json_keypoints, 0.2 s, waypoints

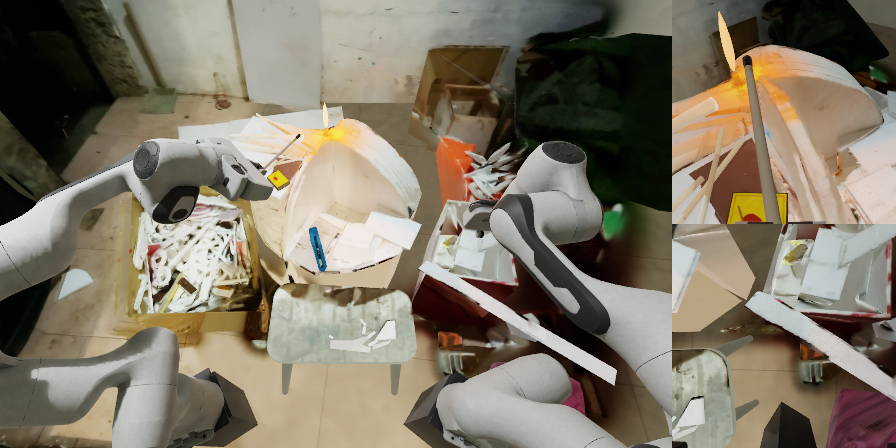R 339 -403 416, -1 0 -100, -9 -100 0, 78. L 479 181 482, 51 -54 -67, -74 -67 -3, 5. Camera -103 -10 1154, 53 0 -85, 1 -100 1
{"right": {"points": [339.6, -403.5, 535.9, 343.0, -354.4, 416.0, 334.7, -452.1, 415.9]}, "left": {"points": [417.3, 246.0, 561.9, 469.2, 172.4, 481.5, 488.1, 189.4, 482.2]}}

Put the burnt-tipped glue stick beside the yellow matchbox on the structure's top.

{"right": {"points": [339.2, -403.6, 535.5, 343.2, -354.4, 415.7, 335.0, -452.1, 415.4]}, "left": {"points": [456.0, 297.0, 463.0, 501.1, 218.9, 383.3, 517.2, 230.7, 383.3]}}
